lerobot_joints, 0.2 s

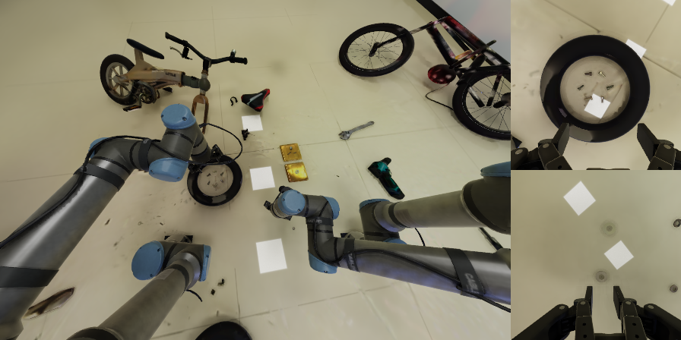R joints -6 -95 -128 -46 91 114, 173 -35 55, 0 0 -100, -51 -86 0, 31. L joints -96 -78 -118 -76 90 -43, 365 276 203, 0 0 -100, 59 -80 0, 88. Camera 105 87 807, 37 -3 -93, -1 -100 3
{"right_j1.pos": -5.7, "right_j2.pos": -95.2, "right_j3.pos": -127.7, "right_j4.pos": -45.7, "right_j5.pos": 90.9, "right_j6.pos": 114.5, "right_grip.pos": 35, "left_j1.pos": -96.1, "left_j2.pos": -77.7, "left_j3.pos": -118.1, "left_j4.pos": -75.8, "left_j5.pos": 89.6, "left_j6.pos": -42.6, "left_grip.pos": 100}

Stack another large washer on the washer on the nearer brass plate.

{"right_j1.pos": -5.2, "right_j2.pos": -95.7, "right_j3.pos": -127.7, "right_j4.pos": -45.3, "right_j5.pos": 90.9, "right_j6.pos": 114.8, "right_grip.pos": 35, "left_j1.pos": -96.1, "left_j2.pos": -77.7, "left_j3.pos": -118.1, "left_j4.pos": -75.8, "left_j5.pos": 89.6, "left_j6.pos": -42.6, "left_grip.pos": 100}
